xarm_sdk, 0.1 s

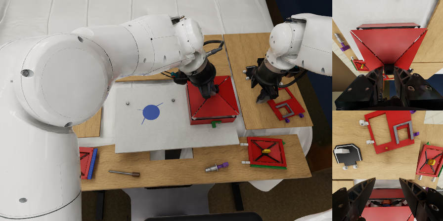R 455 -289 109, 0 -1 -100, -100 -3 0, 58. L 452 -136 155, 2 -50 -86, 100 3 0, 24. Camera 89 34 735, 44 -2 -90, -4 -100 0
right.set_servo_cartesian([455.1, -289.4, 108.8, -179.9, -0.4, -88.1])
right.set_gripper_position(598)
left.set_servo_cartesian([452.1, -136.3, 155.0, 179.9, 30.3, 91.8])
left.set_gripper_position(245)

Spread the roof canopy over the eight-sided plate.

right.set_servo_cartesian([455.2, -289.2, 108.8, -179.9, -0.4, -88.1])
right.set_gripper_position(596)
left.set_servo_cartesian([452.9, -136.8, 144.7, 179.6, 30.6, 91.6])
left.set_gripper_position(0)
